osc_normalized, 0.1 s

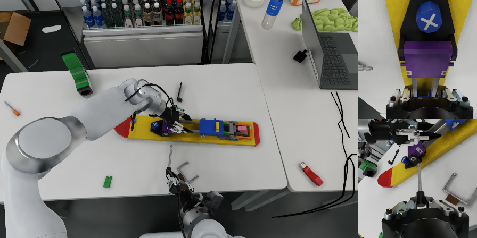R 399 65 56, 75 40 -52, -9 -72 -69, 16. L 581 -22 48, -6 -71 -71, 100 -9 0, 48. Camera 168 37 896, 47 -1 -88, -3 -100 0

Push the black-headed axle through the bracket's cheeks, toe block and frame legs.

[0.026, 0.024, -0.010, 0.001, 0.002, 0.004, 0.99, 0.000, 0.000, 0.000, 0.000, 0.000, 0.000, 0.25]
